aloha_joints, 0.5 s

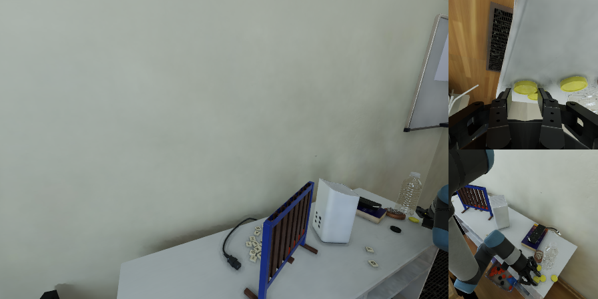R joints -243 -26 121 -229 -95 -175, 369 -480 21, 24 -67 -71, 94 34 0, 36. Camera 111 525 503, 90 -34 -28, -36 -93 0
[-4.241, -0.462, 2.108, -3.999, -1.659, -3.055, 0.42]

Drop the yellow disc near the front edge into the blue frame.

[-4.241, -0.462, 2.108, -3.999, -1.657, -3.055, 0.00]
